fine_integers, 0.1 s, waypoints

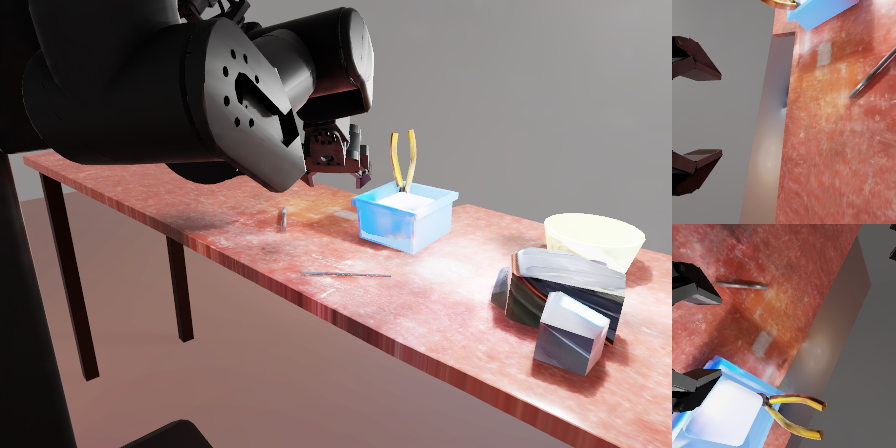R 281 -57 109, 51 53 -67, 71 -70 -1, 67. L 335 187 232, 67 5 -74, -18 98 -11, 71. Camera -224 -650 337, 60 71 -37, 76 -65 0
28057,-5747,10917,-24081,-10080,-10626,6688,33546,18712,23179,-2735,23909,-428,7121

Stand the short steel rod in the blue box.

25816,-2352,9547,-23687,-10976,-10140,6069,33598,18646,23233,-2760,23890,-460,7174
